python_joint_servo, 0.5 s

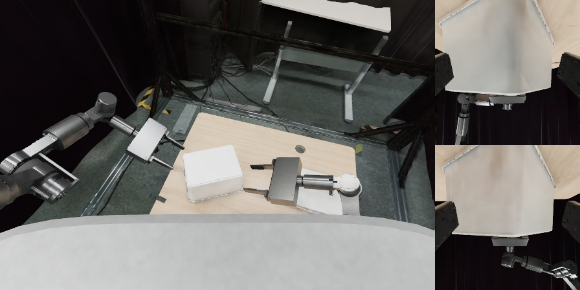R joints 99 -91 -76 -85 57 86 96, 397 -126 111, 29 82 -50, -94 34 0, 93. L joints -128 -80 130 -45 -93 82 -76, 497 171 105, -30 -81 -50, 94 -34 -1, 94. Torso joints 209. Base. Camera 62 0 837, 56 0 -83, 0 -100 0
right.servo_j([1.727, -1.590, -1.335, -1.484, 0.991, 1.509, 1.682])
right.gripper.move(0.093)
left.servo_j([-2.229, -1.400, 2.274, -0.782, -1.616, 1.429, -1.324])
left.gripper.move(0.094)
torso.move(0.209)
base.move(0.000, 0.000, 0.000)

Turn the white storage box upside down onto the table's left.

right.servo_j([1.716, -1.559, -1.306, -1.553, 1.019, 1.568, 1.720])
right.gripper.move(0.094)
left.servo_j([-2.254, -1.363, 2.261, -0.796, -1.634, 1.468, -1.337])
base.move(0.000, 0.000, -0.001)
